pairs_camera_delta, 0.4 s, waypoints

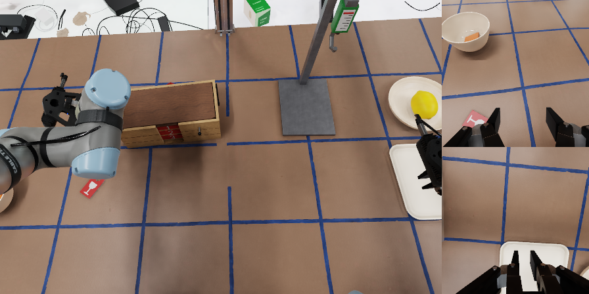R 452 75 623, 5 41 91, -10 -90 42, 19. L -379 -25 769, -56 26 79, 11 -92 38, 66. Camera 798, -5 -42 -91

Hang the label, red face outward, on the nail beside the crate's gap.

R: position x=+1 y=+0 z=+0 rotation rx=+0.0 ry=-0.1 rz=+0.0 grip=-1 | L: position x=-6 y=+44 z=+5 rotation rx=-2.1 ry=-12.1 rz=-30.2 grip=+1
